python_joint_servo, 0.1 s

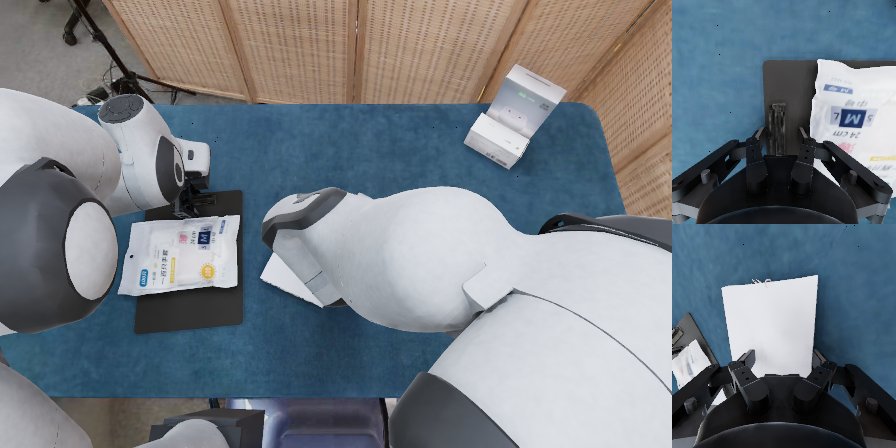R joints 33 20 7 -141 82 173 -64, 403 17 25, 14 31 -94, -37 -86 -34, 85. L joints -2 26 9 -130 -10 155 55, 526 332 20, -1 0 -100, -99 -11 1, 50. Camera 146 -12 837, 38 1 -93, 3 -100 0
right.servo_j([0.570, 0.352, 0.119, -2.459, 1.432, 3.026, -1.122])
right.gripper.move(0.085)
left.servo_j([-0.033, 0.460, 0.166, -2.261, -0.174, 2.700, 0.953])
left.gripper.move(0.050)

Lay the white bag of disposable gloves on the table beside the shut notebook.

left.servo_j([-0.034, 0.457, 0.171, -2.254, -0.170, 2.695, 0.951])
